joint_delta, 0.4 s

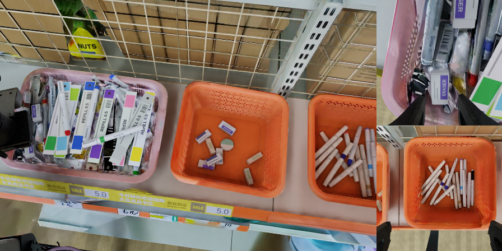R joints -13 74 90 -79 -7 -12, 272 -353 298, 46 1 -89, 1 -100 -1, 90. L joints 15 80 59 -64 0 -6, 238 375 120, 8 3 -100, 36 -93 0, 29. Camera 53 -14 803, 37 5 -93, 13 -99 0

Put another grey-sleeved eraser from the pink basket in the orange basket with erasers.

L500551498502499499499
